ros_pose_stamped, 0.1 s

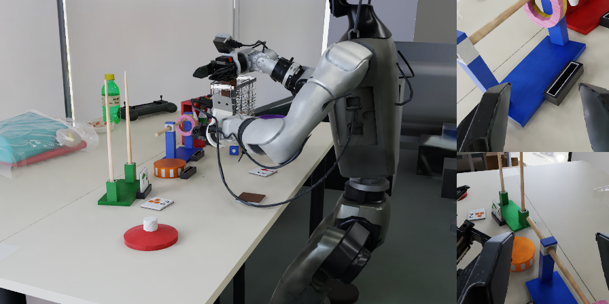R 386 -86 206, 37 92 -15, 93 -37 3, 53. L 351 8 78, 71 -65 -28, -70 -65 -28, 44. Camera -159 1178 400, 34 -90 -27, -93 -35 0
right_pose: {position: {x: 0.3856, y: -0.0857, z: 0.2062}, orientation: {x: -0.622, y: -0.433, z: -0.548, w: 0.355}}
right_gripper: {position: 0.0525}
left_pose: {position: {x: 0.3508, y: 0.0085, z: 0.0775}, orientation: {x: 0.695, y: -0.394, z: 0.586, w: 0.133}}
left_gripper: {position: 0.0437}

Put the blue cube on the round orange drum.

right_gripper: {position: 0.0529}
left_pose: {position: {x: 0.3407, y: -0.0157, z: 0.0674}, orientation: {x: 0.701, y: -0.431, z: 0.542, w: 0.168}}
left_gripper: {position: 0.0444}
